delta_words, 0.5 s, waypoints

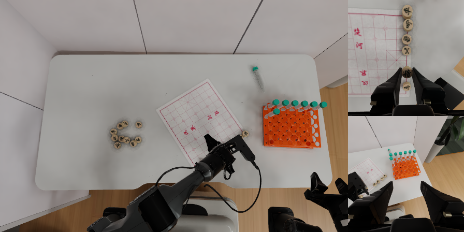R 443 666 -42, 16 67 72, 97 2 -24, 67. L 178 887 48, 17 98 10, 55 -1 -84, 25. Camera 938, 0 98 22, 100 0 0

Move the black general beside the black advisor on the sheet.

R right 0 tipaway 0 open 1 L right 17 down 1 away 12 tipnear 1 tipleft 2 close 25
